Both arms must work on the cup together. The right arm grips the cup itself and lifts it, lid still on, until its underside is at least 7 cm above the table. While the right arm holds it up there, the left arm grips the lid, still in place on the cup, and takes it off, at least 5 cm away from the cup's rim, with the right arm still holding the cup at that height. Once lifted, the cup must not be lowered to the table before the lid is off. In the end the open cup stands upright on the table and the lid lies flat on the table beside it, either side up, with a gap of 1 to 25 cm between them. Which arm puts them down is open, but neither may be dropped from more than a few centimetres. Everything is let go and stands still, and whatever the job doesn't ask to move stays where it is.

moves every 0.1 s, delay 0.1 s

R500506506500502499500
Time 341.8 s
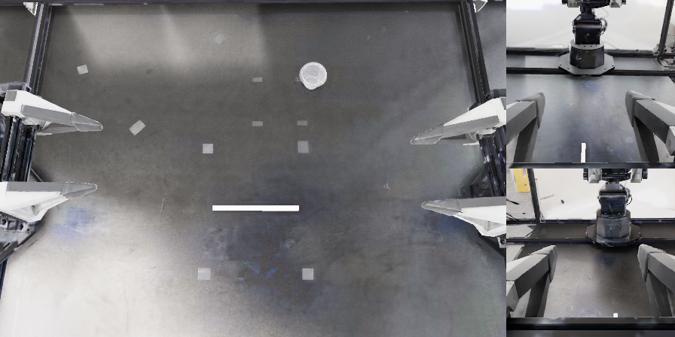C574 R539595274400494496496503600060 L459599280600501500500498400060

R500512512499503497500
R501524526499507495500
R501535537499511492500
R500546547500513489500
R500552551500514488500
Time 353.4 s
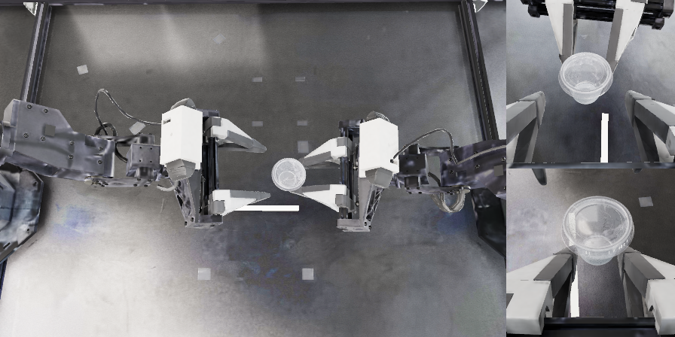C574 R511646286410543508509500600030 L505637286590543504505500400060

R496492498 L523505500
R496492498 L516503499
R496492498 L510501500
R496492498 L505500499
R496492498 L502500499
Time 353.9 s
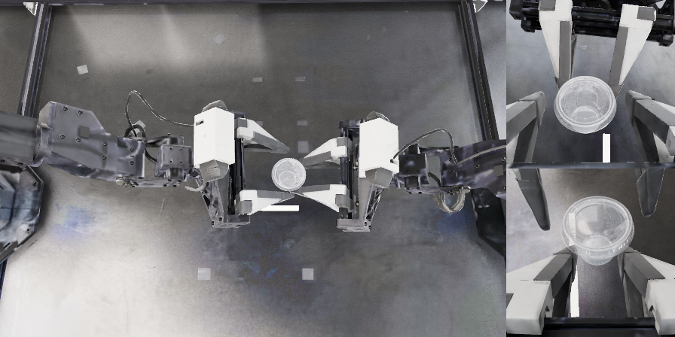C574 R511646286410543508509500600030 L512639286590543504505500400060

R496492498 L501500498500500500494
R496492498 L500499500500500500494
R496492498 L501498499500500500488
R496492498 L501499499500500500488
R496492498 L500498499499500500488
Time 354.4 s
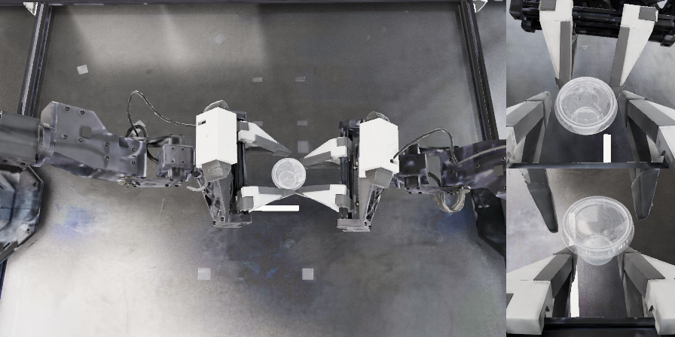C574 R511646286410543508509500600030 L512639286590544505505501400050

R496492498 L500499499500500500488
R496492498 L500499500500500500494
R496492498 L500499499500500499494
R496492498 L500495499500500499494
R495491497 L500489498500500499504
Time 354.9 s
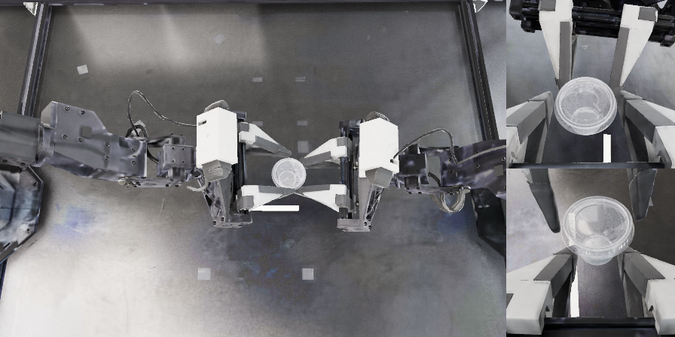C574 R511646286410543508509500600030 L512639286590544505505501400048

R496492498 L500483499
R496492498 L500478499
R496493498 L497474499
R497494498 L493471499500500497500
R498496498 L480475497500501497500
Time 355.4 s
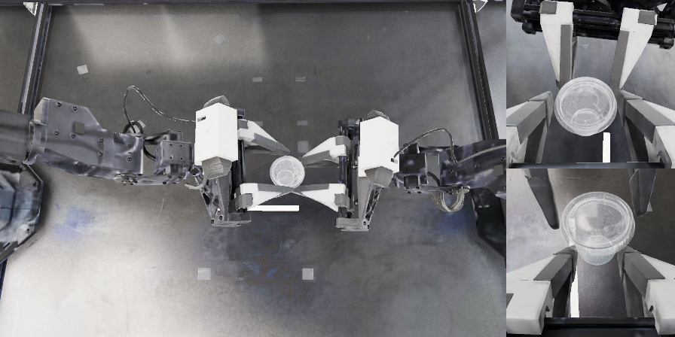C574 R511645287409541508509500600030 L511635286589545505505500400048

R498496498 L467484497
R498496498 L454496497
R498496497 L448503496
R498495497 L449507497
R498495497 L452509497
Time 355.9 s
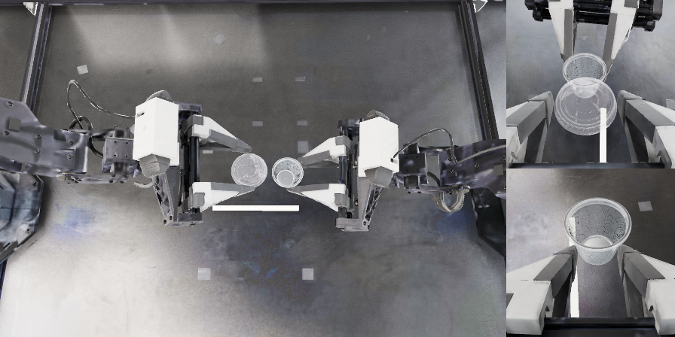C574 R511645287409542508509500600029 L496631285590543504504501400048

R498496498 L464509497
R498496498 L475507498
R497494498 L486505498
R498496497 L493503499
R498496498 L496503499
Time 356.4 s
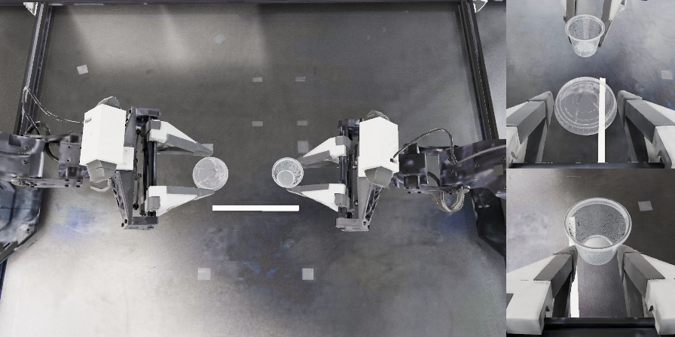C574 R511645287410542508509500600029 L485633285590543504504501400048

R498495498 L497503499
R497495498 L497502499
R498496497 L497502500
R498496498 L496503499
R498495497 L497503499
R498496497 L497502499
R498496498 L497504499
R498495498 L497503500
R498496498 L497502499
R498496498 L497503499
R498495498 L497504499
R498495498 L497504499
R497494498 L497504499
R498496498 L497504499
R498495497 L497504499
R497494497 L497503499
R498495498 L497504499
R498496498 L498503499
R498495498 L498501500
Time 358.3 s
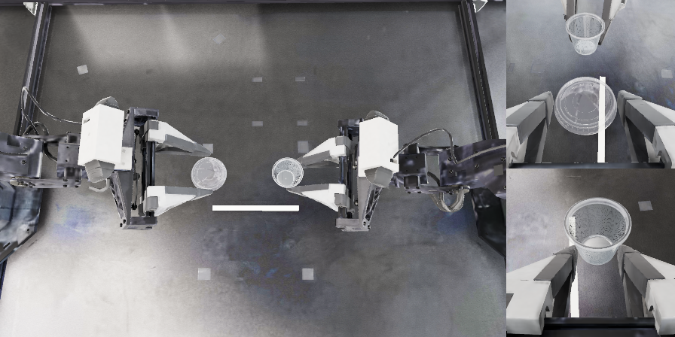C574 R511645287410542508509500600029 L484633285590543504504501400048

R498495498 L498502500
R498495498 L498502500
R497494498 L498502499
R498503498 L498512499
R498509498 L498521499
R498520497500500500500 L498539499499500502500
R499529497 L498550499
R500535498 L497555500
R500535497 L496556499499500502500
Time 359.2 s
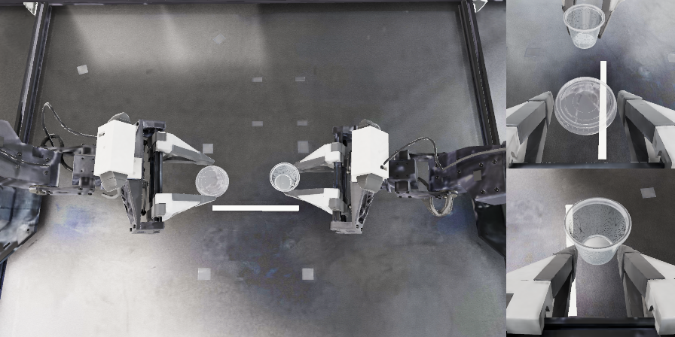C574 R510654287410542509509500600029 L484645284590543504504501400048

R500532497 L496552499
R501528498 L495548500
R500521497 L495538500
R499516498 L495531500
R498508498 L496520500
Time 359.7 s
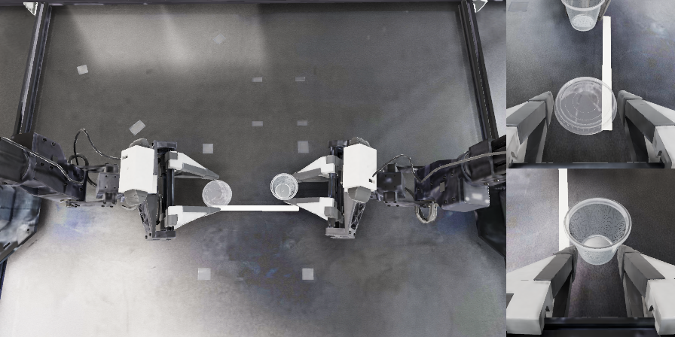C574 R511668287410543509510499600029 L484665284590544504504501400048

R498503499 L497512501
R497498499 L498505501
R497497498 L499503501
R498498498500499500531 L499501501500499501514
R498498499500500500531 L498502501500499501512
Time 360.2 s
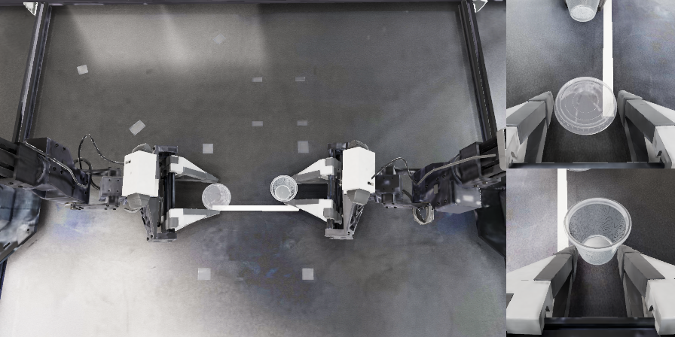C574 R511670287410542509509499600034 L483669284590544504504501400050

R499498498500499500520 L499501501500499501508
R499498498
R499498498
R499498499
R499498499
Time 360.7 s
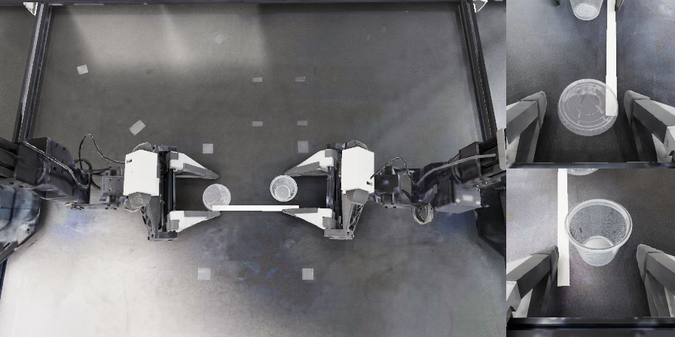C574 R511670286410542509509499600058 L483669285589545505505500400059

R505490498 L493492499
R511482498 L488484499
R516467498 L481471498
R520458498 L477464498
R519455498 L478461497
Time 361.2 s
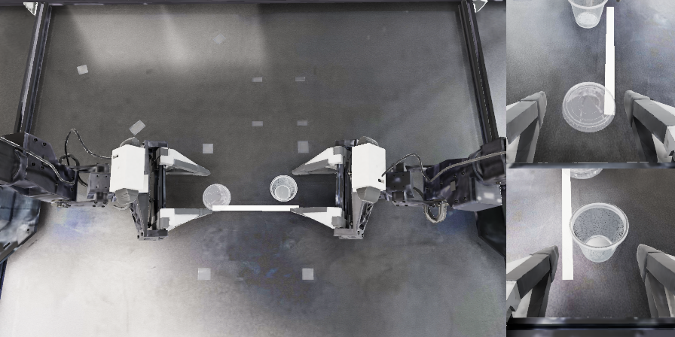C574 R514664286410543508509499600058 L480662285589545505506500400059

R518455498 L480463498
R513466498 L485473498
R509476498 L489483498
R505489499 L493495498
R502494498 L496500499
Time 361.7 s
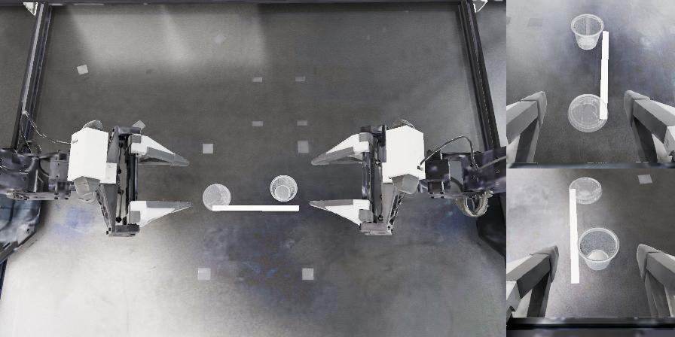C574 R520649286410543508509499600058 L474648284590544505506500400059

R501497498 L497503499
R501498498 L498503499
R500497498 L498503499
R500497499 L497503499
R500497498 L498503499
R501498498 L498503498
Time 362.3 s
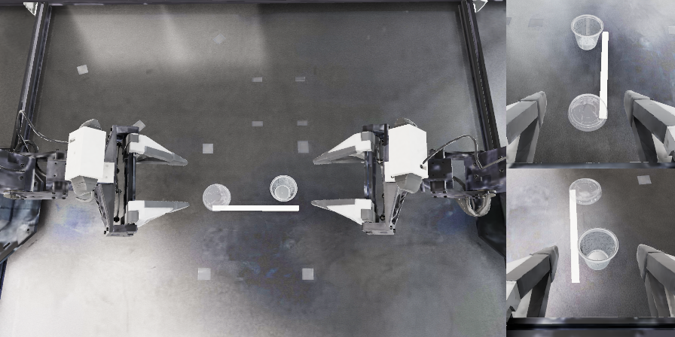C574 R520649286410543508509500600058 L474647284589544505506500400059

R500498498 L498503499
R500498498 L498503499
L498503499
R499498499 L498503499
L498503499
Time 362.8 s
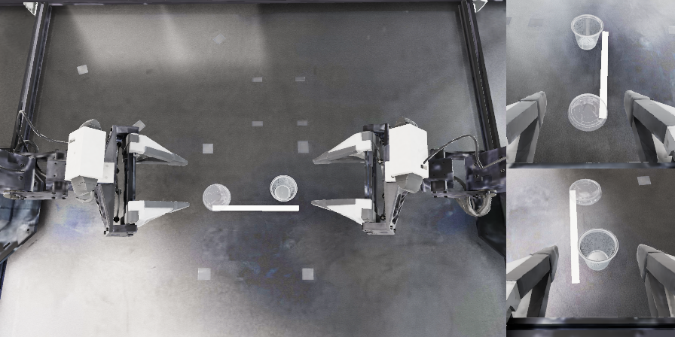C574 R520648286410543508509500600058 L474647284589544505506500400059

R500499498 L498503499
L498503499
L498503499
L498503499
L498503499
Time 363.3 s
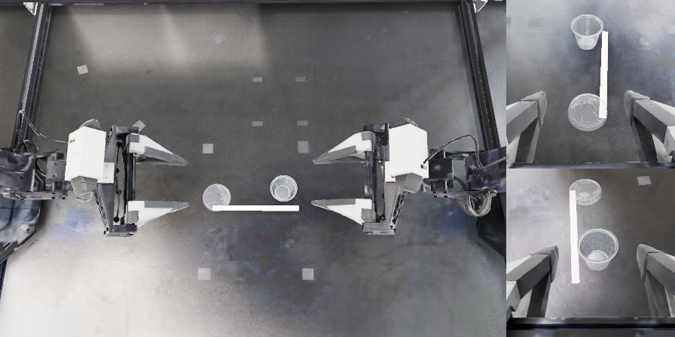C574 R520648286410543508509500600058 L474647284589544505506500400059

L498503499
L498503499
L498503499
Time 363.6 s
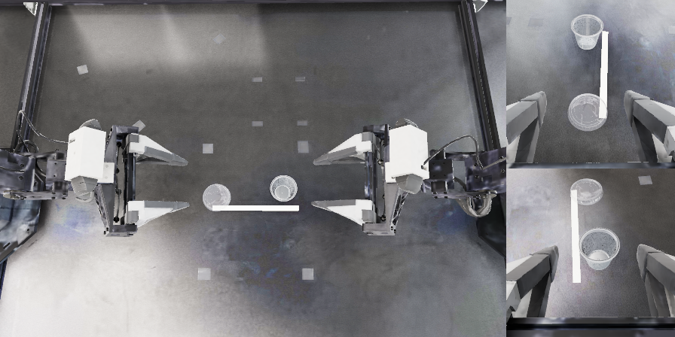C574 R520648285410543508508500600058 L474647284589544505506500400059

L498503499
L498503499
L498503499
L498503499
L498504499
L498503499
L498503499
L498503499
L498504499
L498503499
L498503499
L498503499
L498503499
L498503499
done
